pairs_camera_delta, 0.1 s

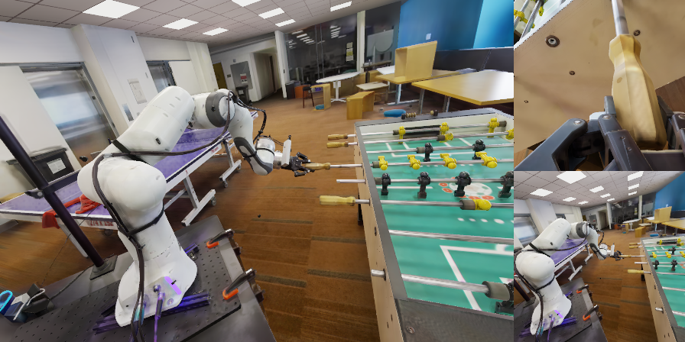R 292 -20 1079, 98 18 4, -15 91 -39, 37. Camera 562, -19 -89 -42

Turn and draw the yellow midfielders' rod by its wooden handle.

position x=-13 y=-1 z=+1 rotation rx=+21.1 ry=-1.2 rz=-8.8 grip=-37
